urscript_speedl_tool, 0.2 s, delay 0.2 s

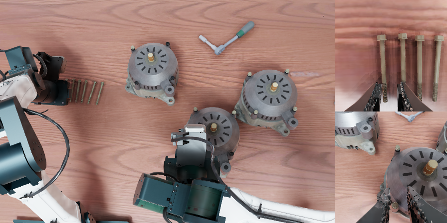R 3 732 199, 3 58 81, 100 -2 -2, 18. L -359 896 399, 8 93 35, 99 -4 -12, 14. Camera 921, -6 93 35, 100 7 0

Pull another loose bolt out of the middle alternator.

speedl(in_tool([-0.002, 0.001, 0.000, 0.00, 0.00, 0.00]), a=5) # right
rq_move(205) # right
speedl(in_tool([0.046, 0.019, -0.098, -0.04, 0.06, 0.11]), a=5) # left
rq_move(214) # left
